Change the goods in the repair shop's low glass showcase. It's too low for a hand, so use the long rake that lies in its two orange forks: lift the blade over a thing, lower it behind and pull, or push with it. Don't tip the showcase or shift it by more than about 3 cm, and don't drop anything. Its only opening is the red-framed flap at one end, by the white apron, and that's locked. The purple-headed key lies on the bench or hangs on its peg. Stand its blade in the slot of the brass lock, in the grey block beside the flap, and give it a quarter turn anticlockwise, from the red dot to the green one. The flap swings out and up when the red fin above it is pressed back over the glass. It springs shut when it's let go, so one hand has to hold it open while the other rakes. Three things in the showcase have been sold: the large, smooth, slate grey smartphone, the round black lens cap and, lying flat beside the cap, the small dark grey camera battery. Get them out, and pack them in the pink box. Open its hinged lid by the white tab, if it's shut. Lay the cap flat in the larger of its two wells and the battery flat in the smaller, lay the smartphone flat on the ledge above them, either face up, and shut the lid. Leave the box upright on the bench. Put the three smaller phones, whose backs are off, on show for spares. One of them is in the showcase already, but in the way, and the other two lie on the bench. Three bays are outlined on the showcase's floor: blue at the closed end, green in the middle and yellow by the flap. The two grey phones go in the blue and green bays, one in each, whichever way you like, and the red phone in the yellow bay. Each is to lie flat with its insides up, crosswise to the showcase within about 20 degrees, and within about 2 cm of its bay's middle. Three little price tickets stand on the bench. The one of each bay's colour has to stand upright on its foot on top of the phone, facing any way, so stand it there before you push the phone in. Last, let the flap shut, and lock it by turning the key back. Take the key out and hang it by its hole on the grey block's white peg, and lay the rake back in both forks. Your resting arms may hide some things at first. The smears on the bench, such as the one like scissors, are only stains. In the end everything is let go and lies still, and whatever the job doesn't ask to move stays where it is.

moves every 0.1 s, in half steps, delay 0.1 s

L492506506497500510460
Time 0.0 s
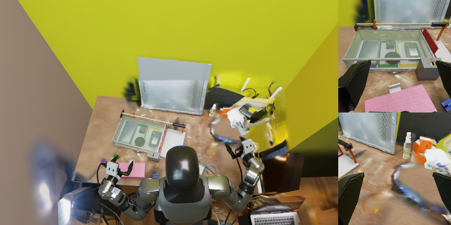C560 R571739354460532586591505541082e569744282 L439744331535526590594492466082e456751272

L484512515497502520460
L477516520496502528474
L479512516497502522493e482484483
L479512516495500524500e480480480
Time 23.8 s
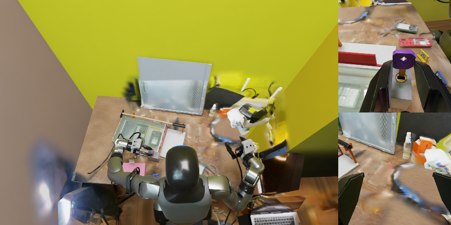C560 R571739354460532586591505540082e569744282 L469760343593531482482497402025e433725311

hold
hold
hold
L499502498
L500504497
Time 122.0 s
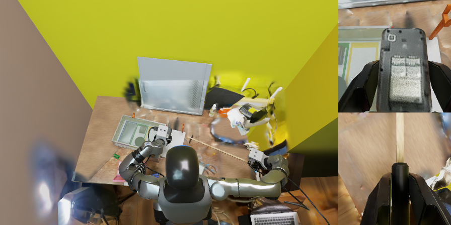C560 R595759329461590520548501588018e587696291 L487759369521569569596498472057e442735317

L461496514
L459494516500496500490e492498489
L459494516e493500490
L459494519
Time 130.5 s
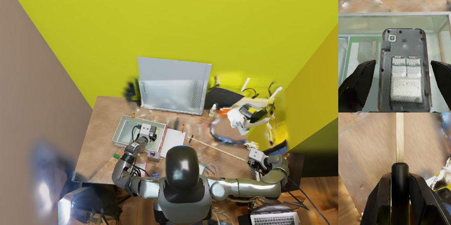C560 R595759329461590520548501588018e587696291 L464769376520569570596498474069e436734309

L499458498
L499472498
L502486499
L500496500
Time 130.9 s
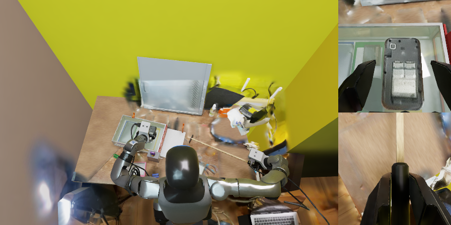C560 R595759329461590520548501588018e587696291 L464763376521569569596498473069e435732310

hold
hold
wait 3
L509494496500506500460
L520490490500510500460
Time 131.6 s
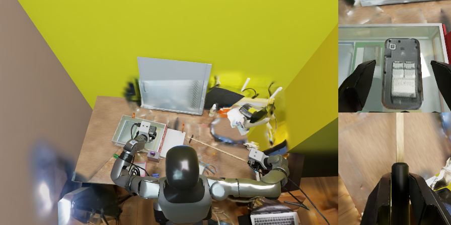C560 R595759329461590520548501588018e587696291 L464762376521569570596498473063e435731310

L529486488498516501460
L532488486497516500464
L530490487498518501476
L523498488497512500494
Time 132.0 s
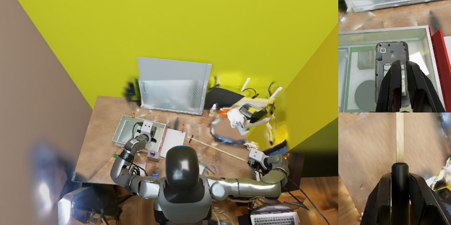C560 R595759329461590520548501588018e587696291 L469760375526569568594498466003e435730311

L523498488498514501500
L528500487496514501500
L534500485497518502500
L535500484496518501500
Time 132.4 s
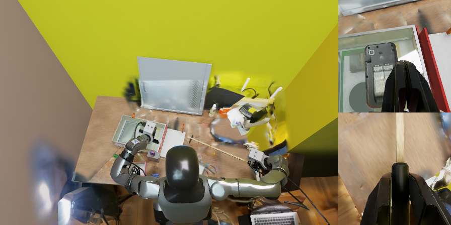C560 R595759329461590520548501588018e587696291 L473758373531569565591498458000e435730312

L534502482497518500500
L534504482497518500500
L534506485498518501500
L535506486497518502500
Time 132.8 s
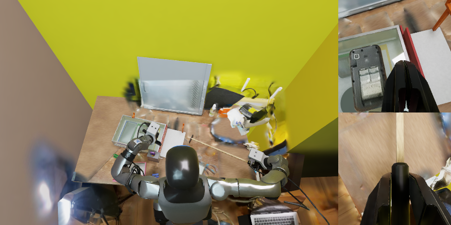C560 R595759329461590520548501588018e587696291 L478758370538570561586497449000e436729313

L532508486497518502500
L529510486497518502500
L529512486498516501500
L530512487500516503500
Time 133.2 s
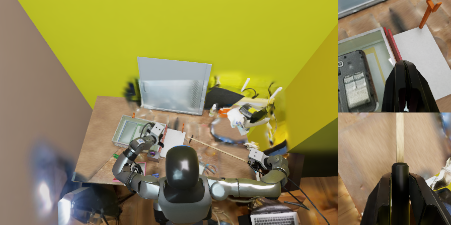C560 R595759329461590520548501588018e587696291 L484759368544571555580497440000e437730315

L532514486498518501500
L532514486500518503500
L530516487498518501500
L523512490498512501500
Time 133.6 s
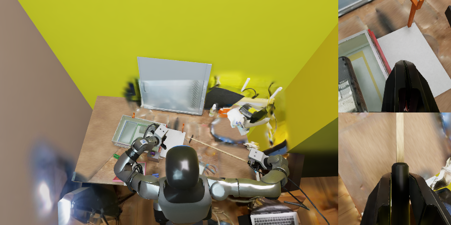C560 R595759329461590520548501588018e587696292 L489760366549571550574497432000e438730316

R493504510 L508514497
R487506520500496500490 L497518500
R481508524501494502490 L492520503
R481510524501494502490 L490522503
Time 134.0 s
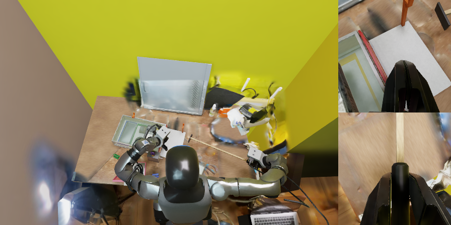C560 R593759331461590521547500588018e587696293 L490763365551572547571497429000e439731317

R480514517497494502490 L491522504
R486514511494496499490 L492522503
R488520501490496500490 L485514506
R486516508492494499490 L476510505
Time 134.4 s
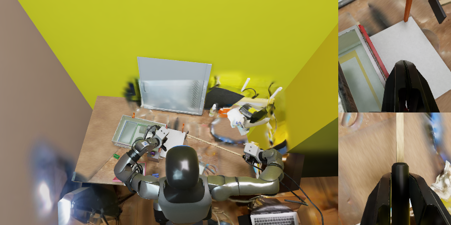C560 R590760337459589521544499590018e587698295 L489766366551572548571496430000e438731315

R482512519497492500490 L470508507
R484514512493492498490 L470510507
R482512516496492498490 L469510508
R485510516496492498490 L471512504
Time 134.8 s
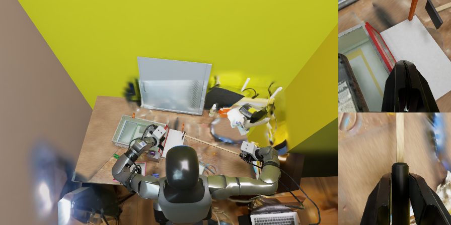C560 R587762340457588520541500591018e588702295 L486765367552571548570496429000e436730314

R488508514496492498490 L477512502e497506490
R489506516498494497490 L484512502e500508493
R494506515498496497490 L485508504
R494504515 L486508501
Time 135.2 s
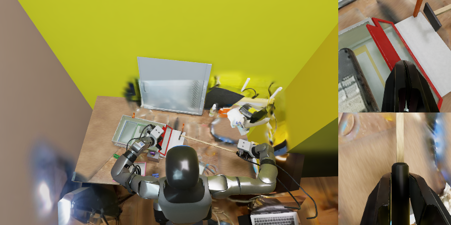C560 R584764344456588517537501593018e588707297 L482767367552571548570496429000e436730313

R491502514499494498490 L486508501
R494500512500494497490 L487508502
R494500512 L487508502
R497500512 L487508502
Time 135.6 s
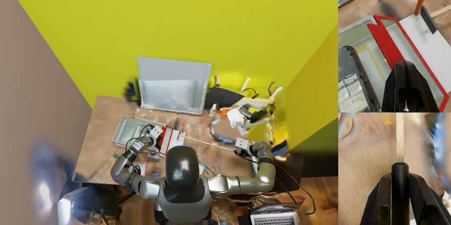C560 R582765346455588515535502594018e588709299 L481767368552571547570496429000e435730312

R495498514 L488508501
R497498512500496497490 L488508501
R496496511 L490508500
R497496512 L490508500
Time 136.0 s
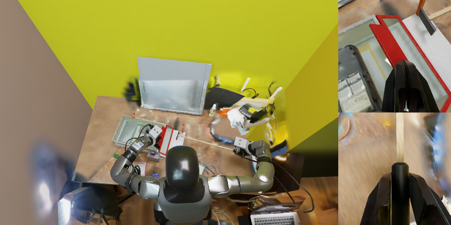C560 R581766347455588515534502594018e588710300 L481767368552571548570496429000e435730312

R499496508 L490508500
R499496508 L490512500
R501494504 L487514500
R499494506 L487516500
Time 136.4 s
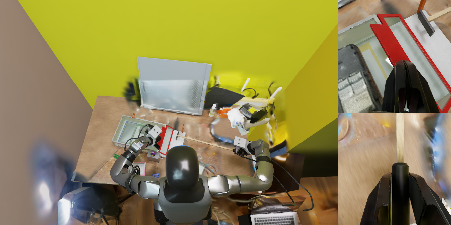C560 R580766348456588514534502594018e588711301 L480767368552571548570496429000e435729312

R500492507 L490514500
R500492507 L490516500
R499492506 L490516500
R501494504 L488518501
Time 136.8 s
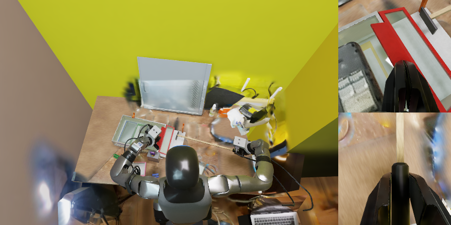C560 R580766348456588514534502594018e588711301 L479768368552571548570496429000e435730311

R499492506 L489518498
R500492507 L492514499
R500492507 L493512498
R500492507 L493512498
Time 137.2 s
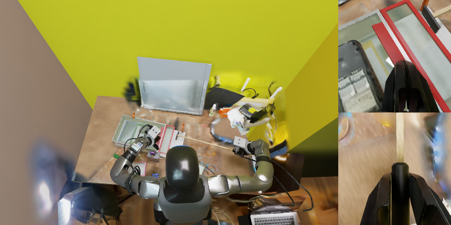C560 R580767348456589514534502594018e588711301 L479769369552571548571496429000e435730311

R501492504 L495510496
R499492506 L495510496
R499492506 L495510496
R500492507 L495510496
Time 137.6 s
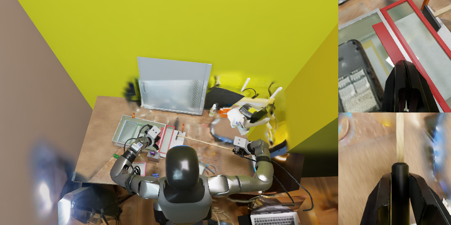C560 R581767348456589514534502594018e588711301 L479769369552571548571496429000e435730311

R500492507 L495510496
R500492507 L495510496
R499492506 L495510496
R500492507 L495508496
R500492507 L495508496
R500492507 L495506496
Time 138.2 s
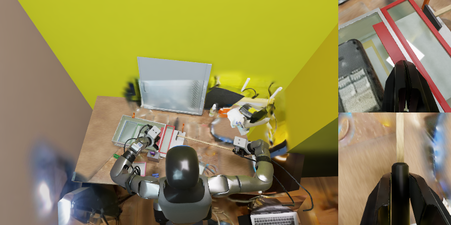C560 R580766348456589514534502594018e588711301 L478770369552571548571497429000e435730311

R499492506 L496506498
R499492506 L495508496
R499492506 L495506496
R499492506 L496506498
R499492506 L495506496
R499492506 L495508496
R501492504 L496506498
R502492506 L495506496
R502492506 L496506495
R501492504 L495506496
R501494504 L495506496
R501494504 L495506496
R502492506 L495506496
R499492506 L495508496
R499492506502496496490 L496506498
R500492507501496494490 L496506498
R500492507501498494490 L498506497
R501494504 L498506497
R500494503 L498506497
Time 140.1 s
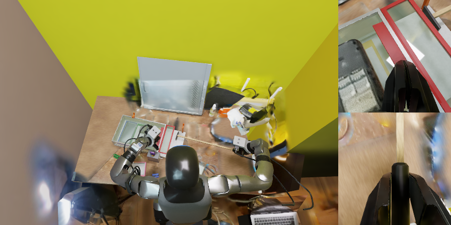C560 R580766348457589514533502594018e587711301 L478770369552571548571497429000e435730311

R502494503 L498506497
R482502516503496500490 L496506498
R462510529504492502490 L496506498
R446516538504490505490 L496506498
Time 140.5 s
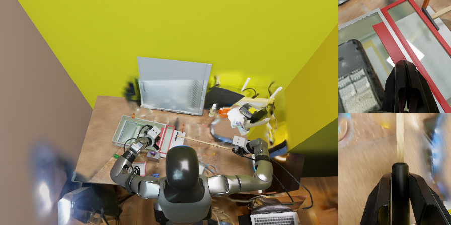C560 R578767350456589513532502595018e587712302 L478770369552571548571497429000e435730311

R445520537502492503490 L498506497
R446520535502492503490 L498506497
R446516535501492502490 L498506497
R443514531502494503490 L498506497
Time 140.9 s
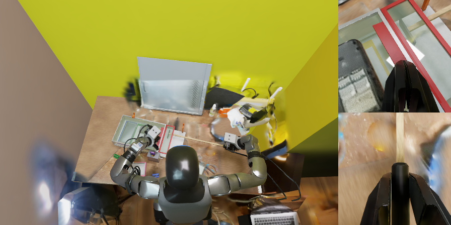C560 R568770356451587512527502596018e585718307 L478770369552571548571497429000e435730311

R444516525 L498506497
R437514520504498505490 L496506498
R432510523505498506490 L496506498
R430508520505498506490 L496506498
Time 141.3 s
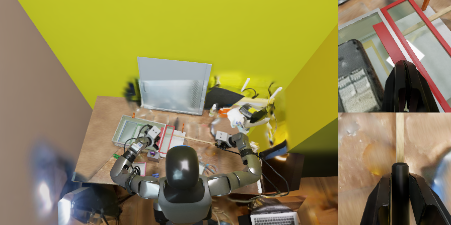C560 R558774360449585512526503596018e582722311 L478770369552571548571497429000e435730311

R429506519505500506490 L498506497
R434502512505500506490 L498506497
R442498509506502505490 L498506497
R449496509505500504490 L498506497
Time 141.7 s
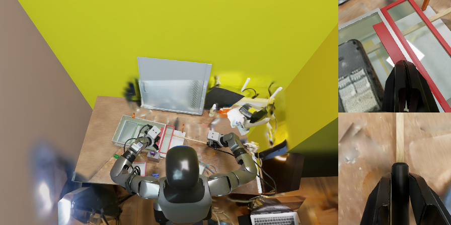C560 R546777362445583513528503596018e580726313 L478770369552571548571497429000e435730311

R463492508 L498506497
R469492506 L496506498
R472492506505500504490 L498506497
R468492507505500504490 L498506497
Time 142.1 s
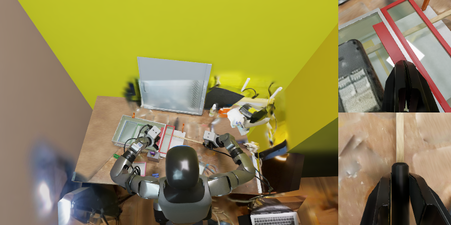C560 R541777362445582514529503596018e578728314 L478770369552571548571497429000e435730311

R470490507505500504490 L498506497
R474490505 L496506498
R472490506505498504490 L496506498
R472490506505498504490 L496506498
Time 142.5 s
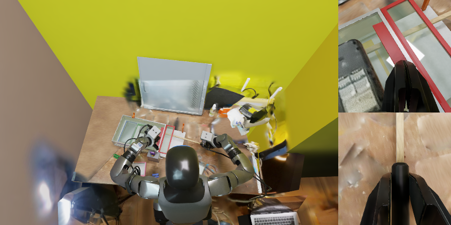C560 R538778362444582515530503595018e578729314 L478770369552571548571497429000e435730311

R476488505505498504490 L498506497
R482488506504496502490 L498506497
R485488506504496502490 L498506497
R488488507504496502490 L498506497
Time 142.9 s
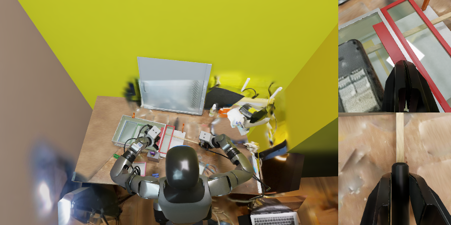C560 R536778362444581516531503595018e577730314 L478770369552571548571497429000e435730311

R492488506 L498506497
R492488506 L496506498
R492490506 L498506497
R492488506 L498506497
R492488506 L498506497
R492488506 L496506498
R492490506 L496506498
R492490506 L496506498
R492490506 L498506497
R492490506 L498506497
R494490505 L498506497
R492492503 L498506497
R494492505 L498506497
R494490505 L496506498
R494492505 L496506498
R494492505 L496506498
R492492503 L498506497
R494492505 L498506497
R494492505 L498506497
R494492505 L498506497
R494492505 L498506497
R494492505 L496506498
R494492502 L496506498
R484496502 L498506497
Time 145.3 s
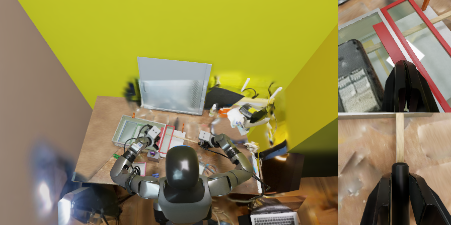C560 R535777363443581516530502595018e577730315 L478770369552571548571497429000e435730311

R474498502501502502490 L498506497
R467502502 L498506497
R464502499 L496506498
R463502500500502500490 L498506497
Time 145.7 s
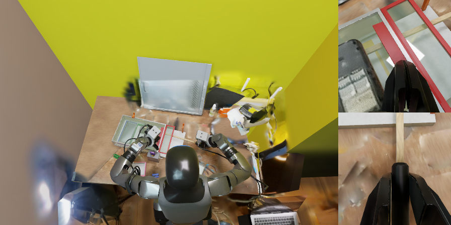C560 R532777363443580517530502595018e576731316 L478770369552571548571497429000e435730311

R464502499 L498506497
R464502499503502500490 L498506497
R472500499 L496506498
R477500500 L498506497
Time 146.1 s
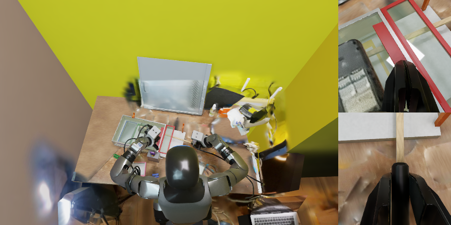C560 R525777363443580518532501595018e573733318 L478770369552571548571497429000e435730311

R480500500 L498506497
R480500500 L496506498
R481500502501500502490 L496506498
R481500502 L498506497
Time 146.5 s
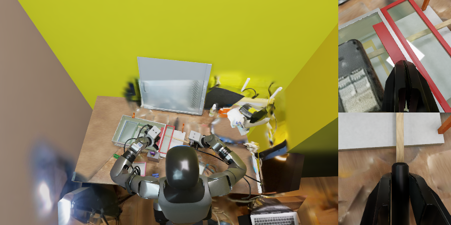C560 R521778363443580518532501595018e571734318 L478770369552571548571497429000e435730311

R484498502 L498506497
R490498503 L498506497
R494498502 L496506498
R496498501499500488490 L496506498
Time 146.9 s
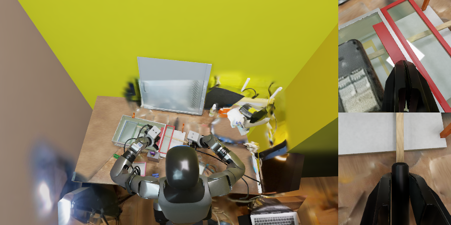C560 R520778363442580518533502595018e570734319 L478770369552571548571497429000e435730311

R496500501494500479490 L496506498
R498502497494500482490 L498506497
R502506496497500490490 L498506497
R503504498 L498506497
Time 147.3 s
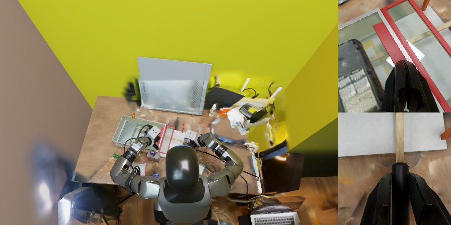C560 R519777363448584516533502595018e568733322 L478770369552571548571497429000e435730311

L498506497
L498506497
L498506497
L496506498
L496506498
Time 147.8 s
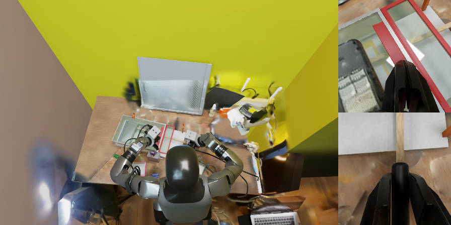C560 R519778363449585516533501594018e568733322 L478770369552571548571497429000e435730311

R508500501 L496506498
R516500501 L498506497
R522502499499498498490 L498506497
R526502498 L498506497
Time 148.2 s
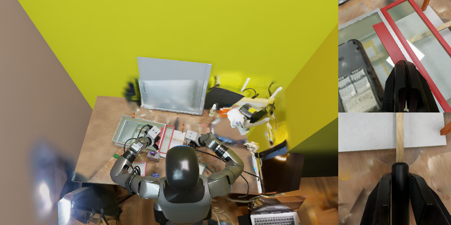C560 R520778363450585517532500595018e569733322 L478770369552571548571497429000e435730311

R533502498498498497490 L498506497
R540502497 L498506497
R549500498496500495490 L498506497
R553500497496498495490 L496506498
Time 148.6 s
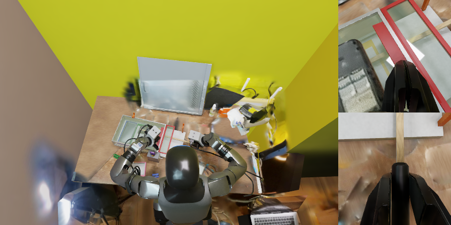C560 R524777363450585516530500595018e571731321 L478770369552571548571497429000e435730311

R559500498496498495490 L498506497
R560500497 L498506497
R560498497496500495490 L498506497
R559498498 L496506498
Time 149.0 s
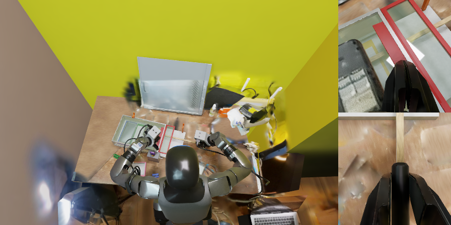C560 R534776363451586514527500596018e576728318 L478770369552571548571497429000e435730311

R560498500496500495490 L496506498
R560498500496498495490 L498506497
R563496497 L498506497
R565496493498500494490 L498506497
